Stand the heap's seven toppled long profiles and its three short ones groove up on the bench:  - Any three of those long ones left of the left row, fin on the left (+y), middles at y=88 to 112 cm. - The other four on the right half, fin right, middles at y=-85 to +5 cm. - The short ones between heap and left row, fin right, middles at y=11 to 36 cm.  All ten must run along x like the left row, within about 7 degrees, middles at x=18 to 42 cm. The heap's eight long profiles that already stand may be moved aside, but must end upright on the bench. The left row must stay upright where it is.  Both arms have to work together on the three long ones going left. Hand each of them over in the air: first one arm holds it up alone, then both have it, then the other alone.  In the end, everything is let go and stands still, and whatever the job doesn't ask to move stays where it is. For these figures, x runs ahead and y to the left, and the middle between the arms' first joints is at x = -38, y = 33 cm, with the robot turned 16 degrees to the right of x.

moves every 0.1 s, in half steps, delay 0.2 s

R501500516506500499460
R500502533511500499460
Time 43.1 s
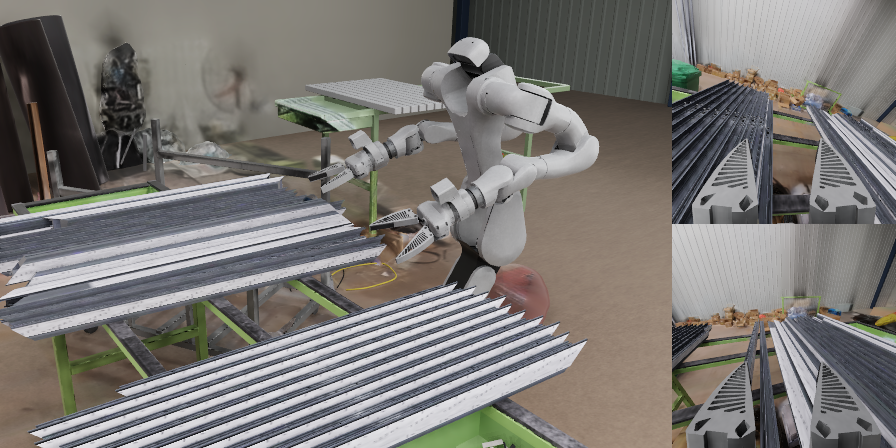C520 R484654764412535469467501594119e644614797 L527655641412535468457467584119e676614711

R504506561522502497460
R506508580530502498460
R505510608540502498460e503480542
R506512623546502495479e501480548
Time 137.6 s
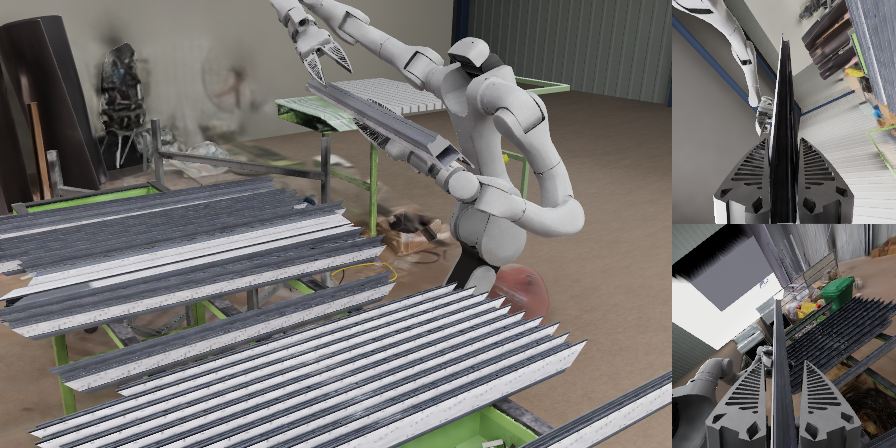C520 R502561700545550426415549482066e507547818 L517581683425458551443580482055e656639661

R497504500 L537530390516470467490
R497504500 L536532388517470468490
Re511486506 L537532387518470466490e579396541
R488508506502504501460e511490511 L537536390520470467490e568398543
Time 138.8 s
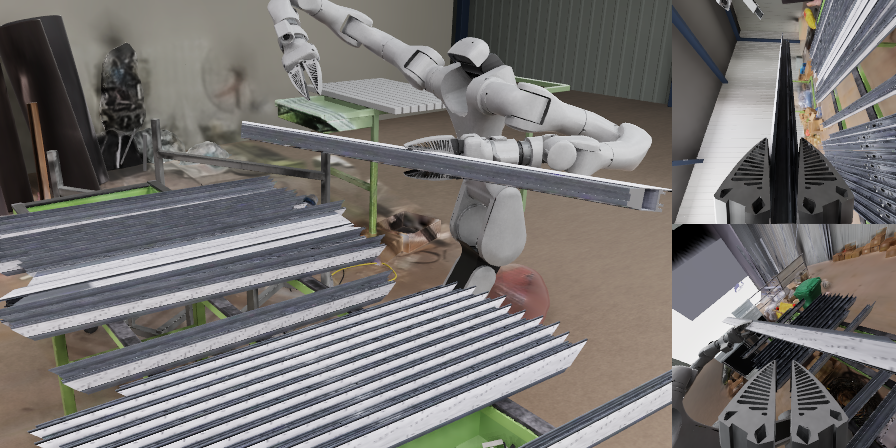C520 R480578712523560423412546510025e511551826 L540599616401507485506599508055e691592678

R415586561513528503500 L531554400532470482490
R414590562513526503500 L530558402532470484490
R416590564513526503500 L531560405531470486490
R414590565512526504500 L531562405533470487490
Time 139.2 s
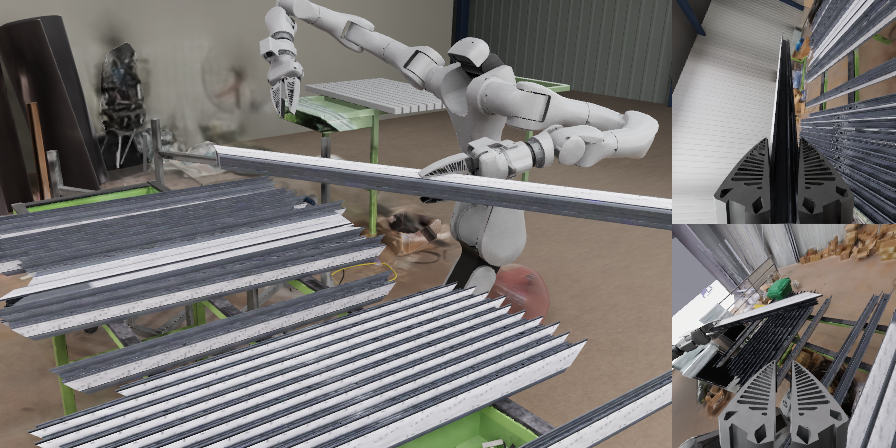C520 R460596725504568427415541533025e514557831 L547611593410526466513593535055e692584674

R416590566511524506500 L530562402533470487490
R419592566511522506500 L528564405533470490490
R420592567511522506500e513524515 L525566406533470493490
R423594570511522506500 L525566406534470496490
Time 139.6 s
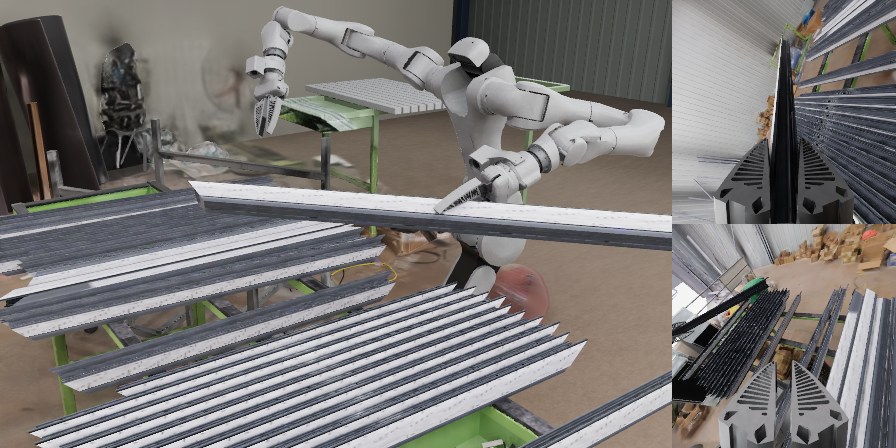C520 R443612738489573433420534550025e516562834 L553624575421542456509580559055e690582663

R421582570510522510500 L523566404532470497490
R423586570508520509500 L521568407533472500490
R428598573507518508500 L520572409533472500490
R430598575507518508500 L518572411533470503490
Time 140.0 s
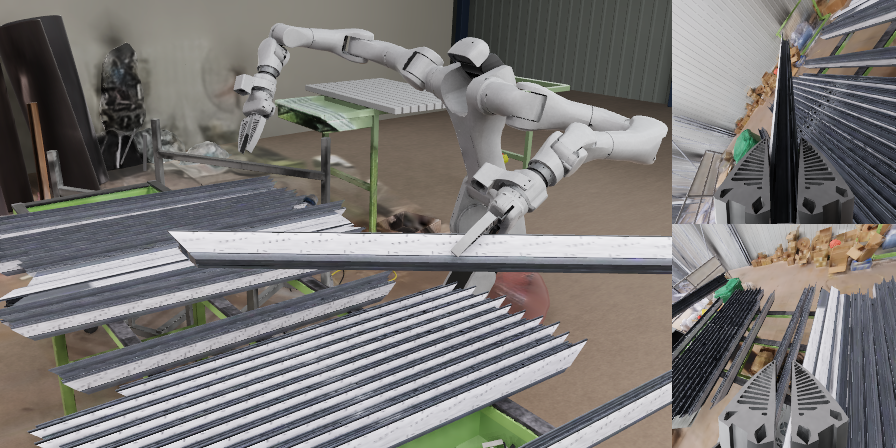C520 R429626749476576439425525561025e518567837 L558637559430553452498566575055e685584651

R431600576508518509500 L518572411535470504490
R433600577508516509500 L517572409532470507490
R434600578505516509500 L517574409531470509490
R436600580504516511500 L514576410531470512490
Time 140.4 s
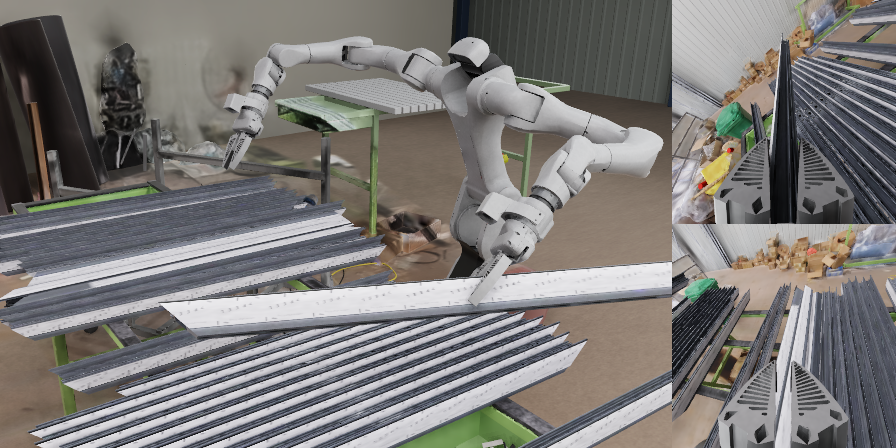C520 R412644765462576447432516572025e519574838 L563655540439564453476542588055e676590637

R439604582505514509500 L514574407530470513490
R441604583505514509500 L512576409531470516490
R442604582504512511500 L512576409531470516490
R446606582503512512500e495548491 L507566425522476514490
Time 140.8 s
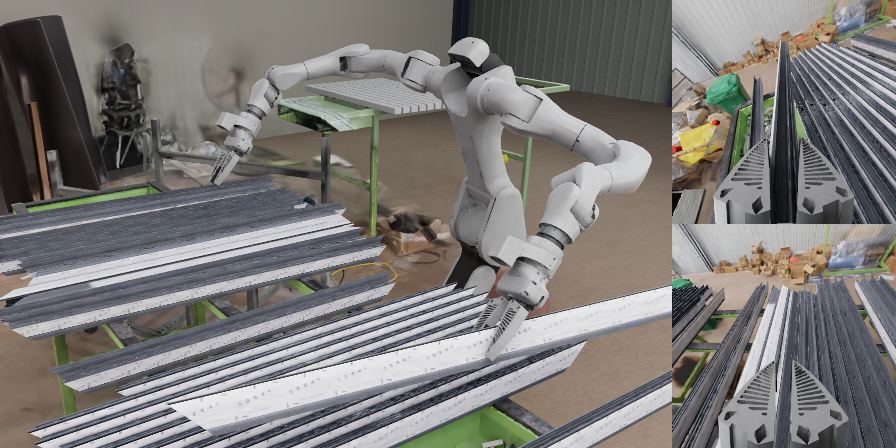C520 R400659779451574453438509578025e520580838 L566671525443569456458522588054e666595629

R449608582501510511500e489554484 L499550439515482514490
R461604576502508507500 L493534467508492509460
R467592566502508507500 L492520484501498506460
R475562542501506506500 L492506494498500503460
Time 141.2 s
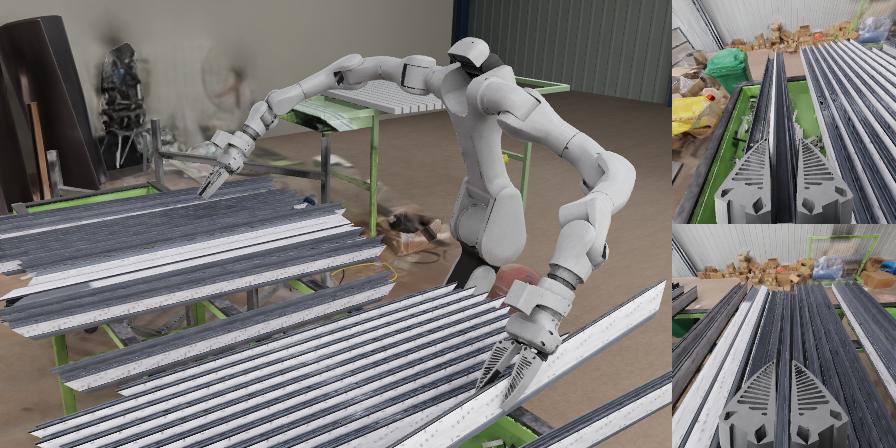C520 R387677796441569458444502583025e517589835 L568685515444571457445507583051e656599622

R487548530500504503500 L497502498
R495526514 L498498496
R502516504
R503506500
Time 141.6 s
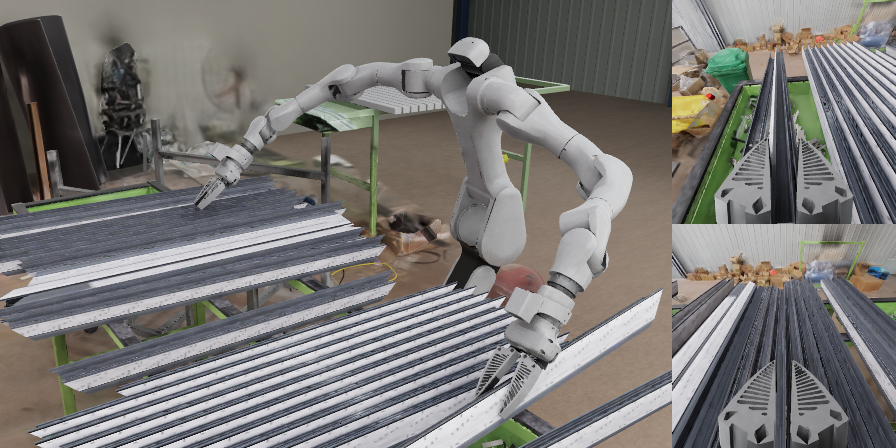C520 R383684801438567460446500584025e516593833 L568686514444570457445506583051e655600622

R503504500
R502504501
R503504502
R503504502
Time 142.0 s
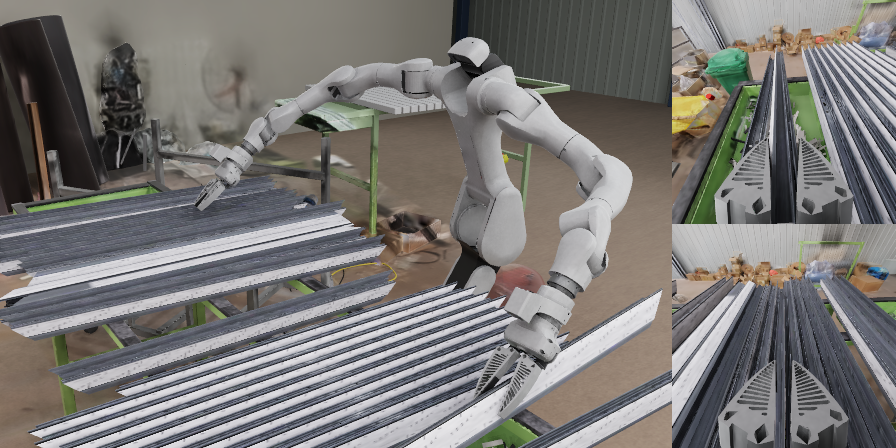C520 R383684801438567459446501584025e515594832 L567685514443570457445506583051e655600622

hold
hold
hold
R502526501 L499528502499504502490
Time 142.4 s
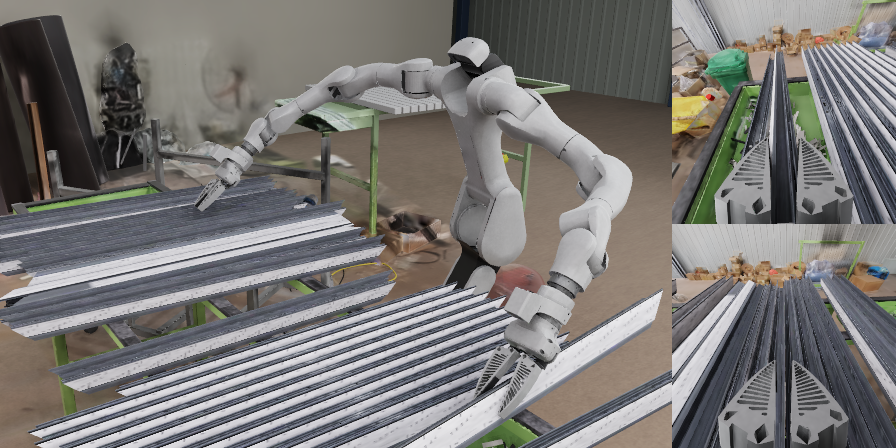C520 R383685801438567459446501584025e515595832 L567686514443570457445507584051e654602622

R503550500 L499554502498506506490
R506560499 L502564501498504509490
R506550499 L500558497497502508490
R501530498 L497550498497502508490
R500518497 L497540498497504508490
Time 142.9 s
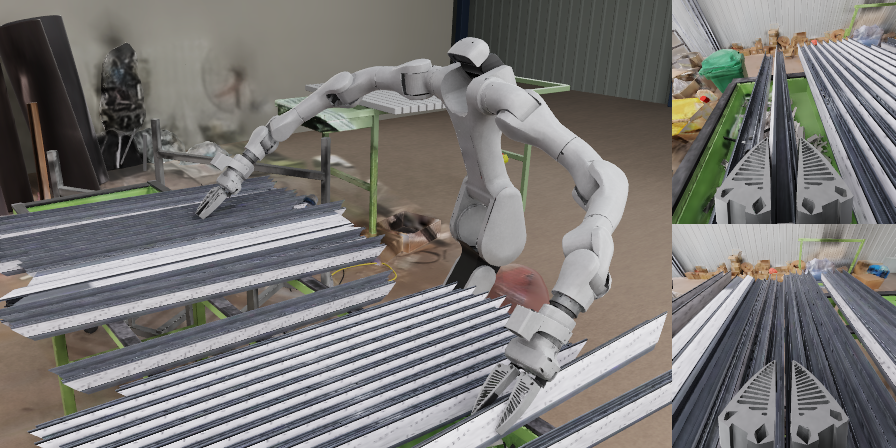C520 R384695802438567460446501584025e514599830 L567699515439567458448506585051e652606622

R498506496 L497530498498502506490
R498500496 L497524498
R495496496500500503475 L497510498
R495496496500500503475
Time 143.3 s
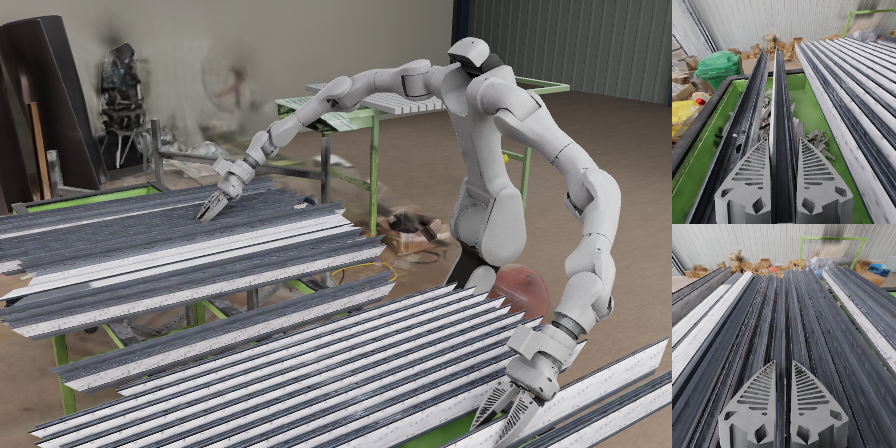C520 R385697802438568460446501584025e514601829 L567705514436565458449506586051e649609622

R498498499499500502492
hold
hold
hold
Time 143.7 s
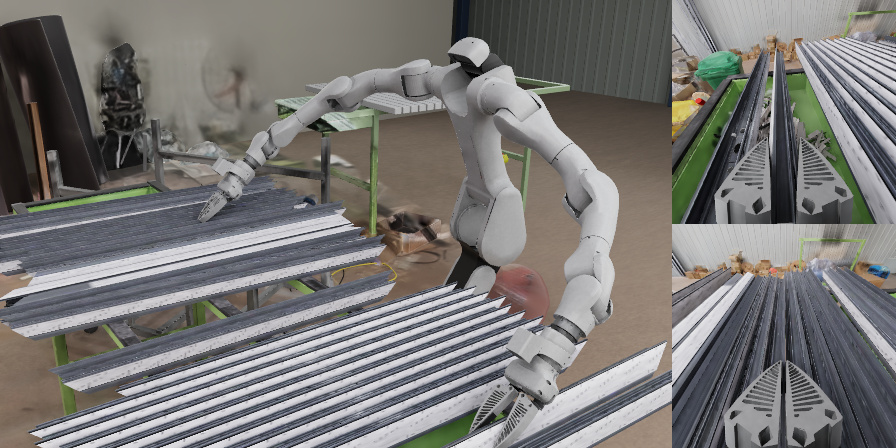C520 R385696801438567459446500584004e514601829 L567705514436565458449506586051e649610622

L502500501500500503514
L500500500500502503512
L501500498500500500512
hold
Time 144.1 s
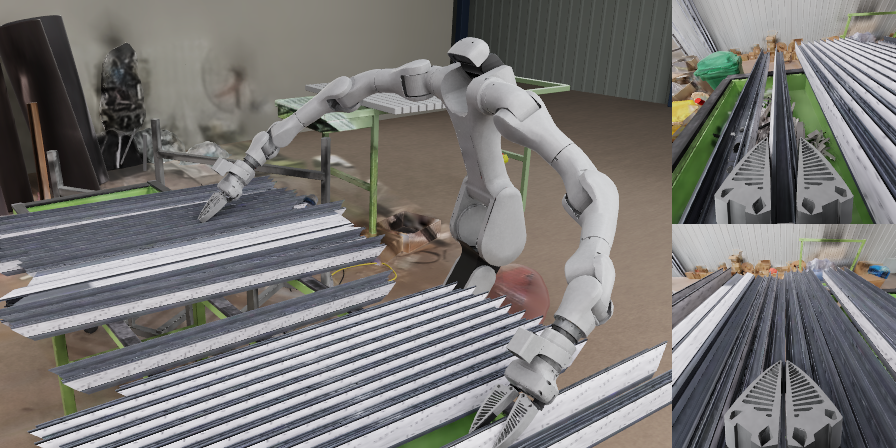C520 R385696801438567459446500584004e514601829 L566704514435564458450505586059e649610622

L502506504
L503504502
L503504502
L503504502
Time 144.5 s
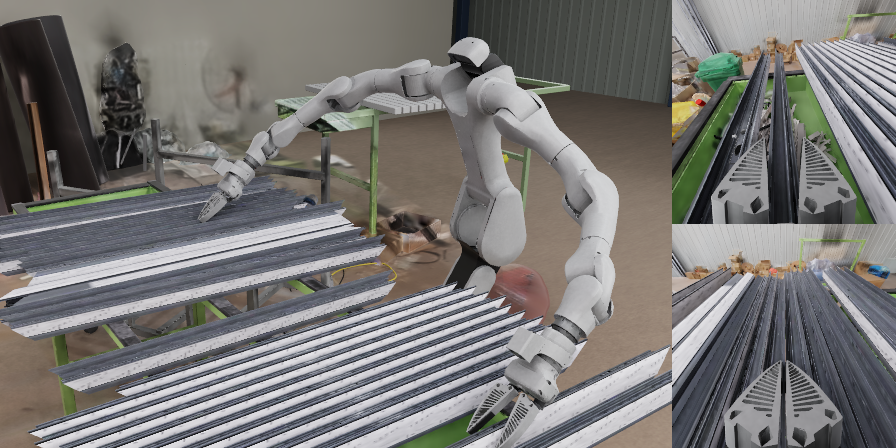C520 R385696801438567459446500584004e515601829 L566704514436564458450506586062e649610622

L502504501
R500492500
R503484502
R517484513 L502488501
R532486524 L502476501
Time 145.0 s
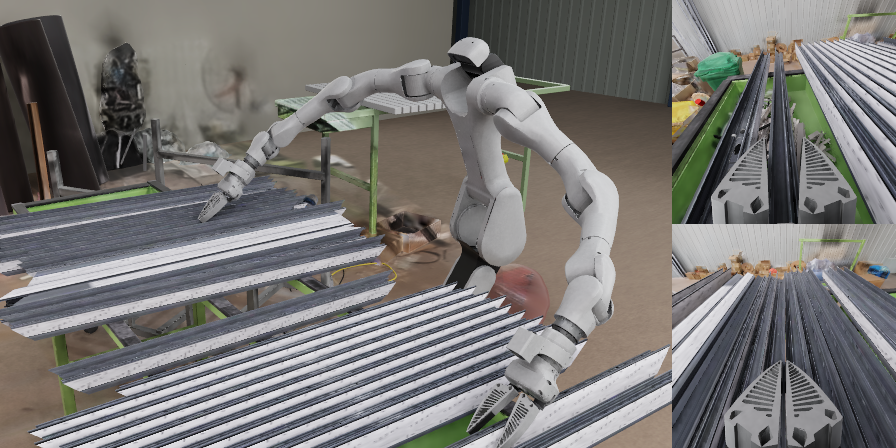C520 R385696801438567459446501584004e516600831 L566705514436564458449505586062e649610622

R550492536 L498452499
R561494542 L496438499
R561496545 L494430501
R558498542 L496426502
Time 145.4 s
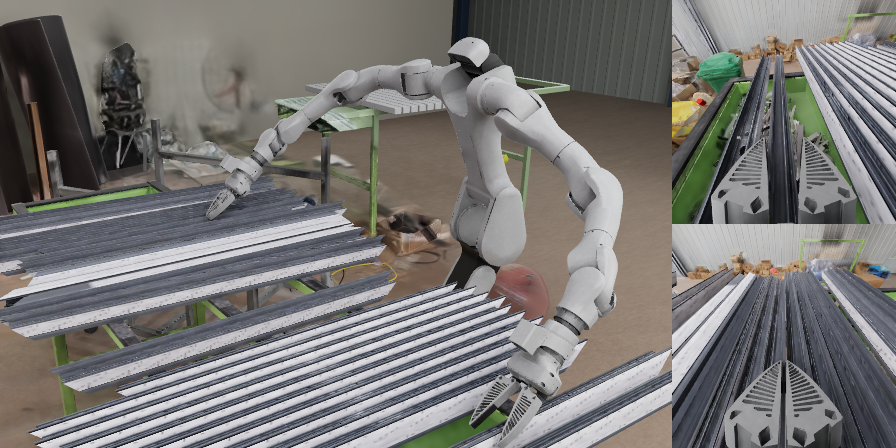C520 R394694807438567459446501584004e522596837 L567697514436564458449505586063e652607623

R540500531 L497438500
R524504521 L496452502
R510504510502500501514 L496472502
R505504506503500500514 L493486502
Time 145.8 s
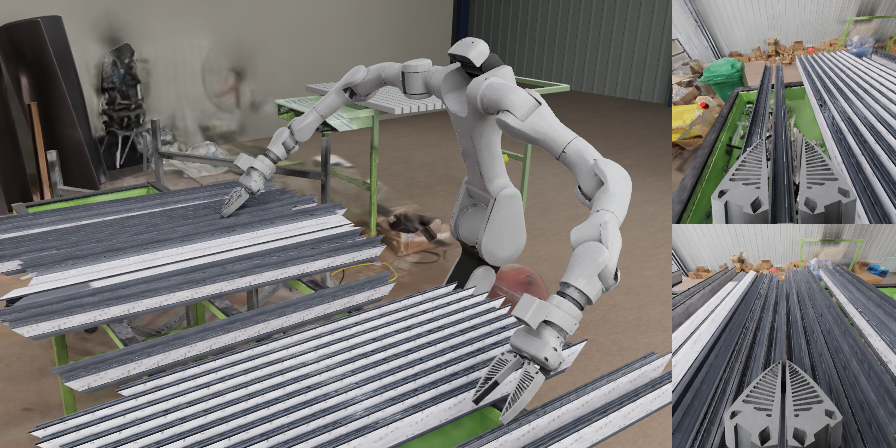C520 R403695813438567459446501584005e529594843 L567685514436565458449505586063e656603623

R503504502503500500513 L494494501
R503504502 L494492501
R503504502 L494492501
R503504502 L493492499
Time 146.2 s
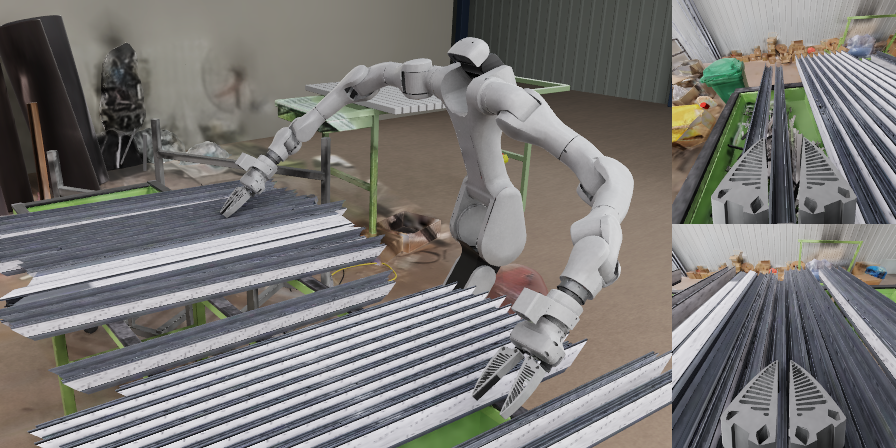C520 R403695813437567460446500584017e530594844 L567685514436565458449506586063e656602623

L496496499
R494502498
R486502492
R472502481
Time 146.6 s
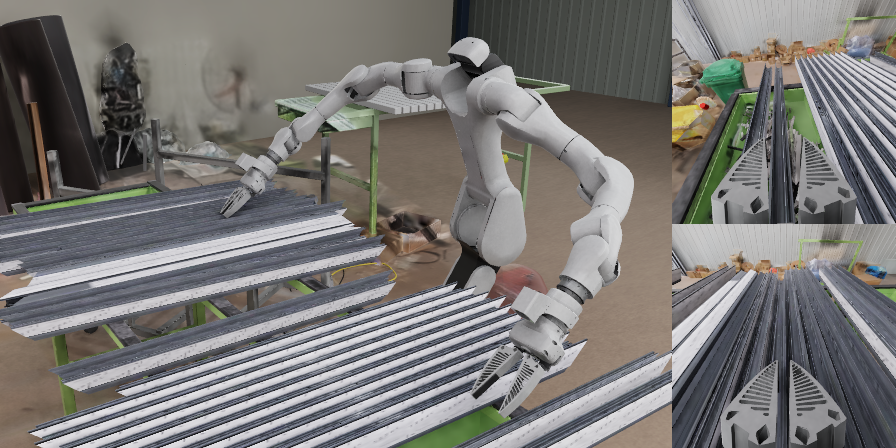C520 R402695813437567460446499584017e529594843 L567684514436565458449505586063e657602623

R461504472
R449504461
R441506455
R446506456
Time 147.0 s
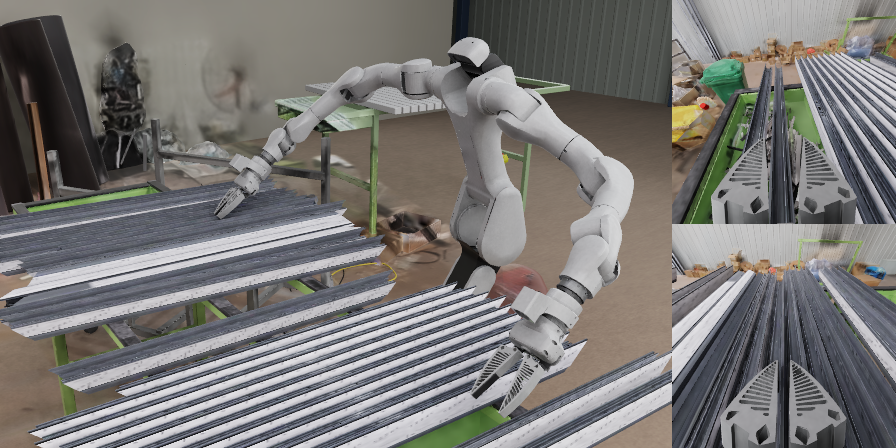C520 R393695809437567461446499584017e523596838 L567684514436564458449505586063e657602623

R455508460
R470508470
R480506477
R491504485498500499483
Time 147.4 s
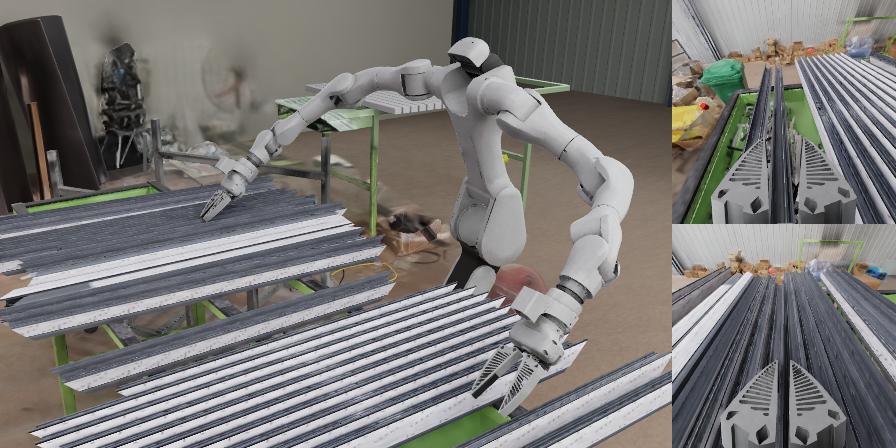C520 R385696803437567461446499584017e516599831 L567684514436564458449505586063e656602623

R496502492498500499483e499514492
R501502496e501512496
R506508502
R504506501
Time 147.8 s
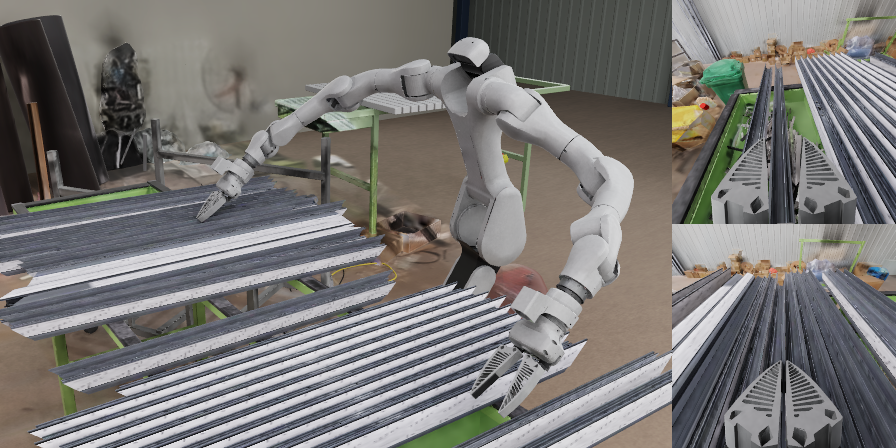C520 R384695801437567460446499584004e515601829 L567684514436564458449505586063e656602623

R501492498
R501482498
R498460499
R494440501
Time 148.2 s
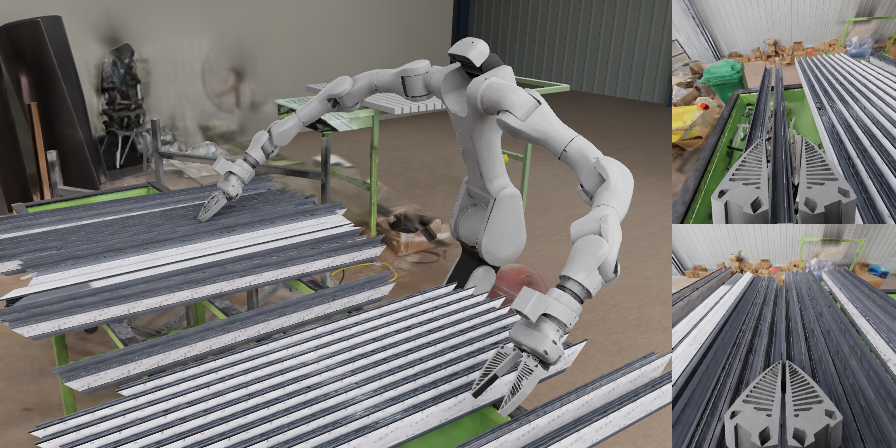C520 R385695801438568460446500584004e515600830 L567684514436564458449505586063e656602623

R491418498
R492406501
R490410500
R490418500
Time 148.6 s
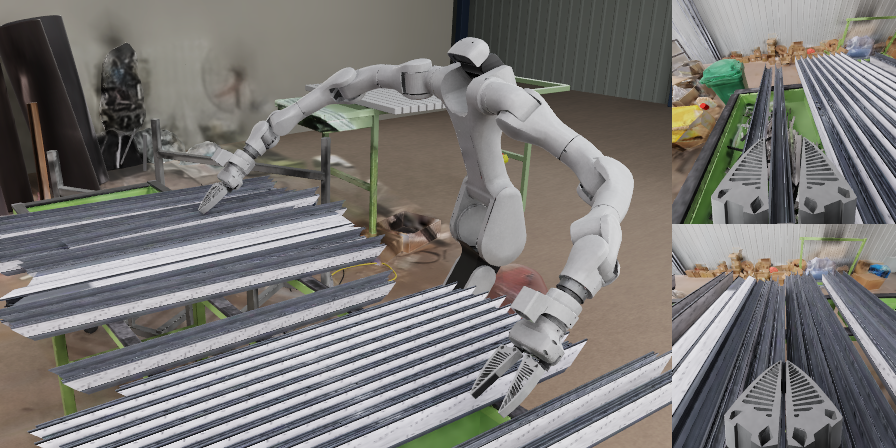C520 R386684801439568460446500584004e517594834 L567684514436564458449505586063e656602623

R490440500
R490452500
R491470498
R491478498
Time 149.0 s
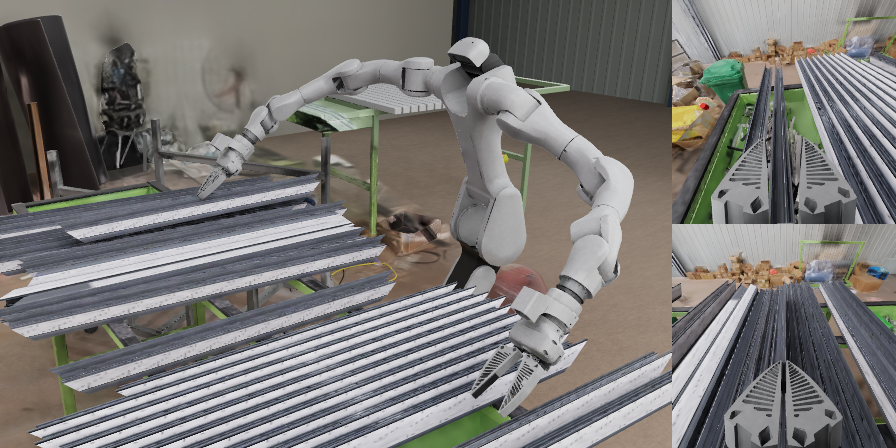C520 R385674802439568460446500584004e519590837 L567684514436564458449505586063e656602623

R491486498
R492486497
R492486497
R492486497
R494490498
